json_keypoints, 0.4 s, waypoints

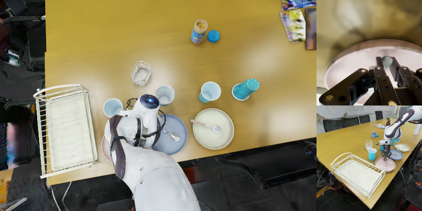R 494 42 33, -21 38 -90, -87 -49 0, 18. Camera 433 -97 864, 22 -3 -98, -22 -98 -2
{"arm": {"points": [519.4, -3.8, 141.2, 510.0, 51.2, 33.3, 477.2, 32.7, 33.3]}}

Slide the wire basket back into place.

{"arm": {"points": [520.1, -5.3, 152.7, 517.4, 52.5, 44.5, 472.2, 27.2, 44.5]}}
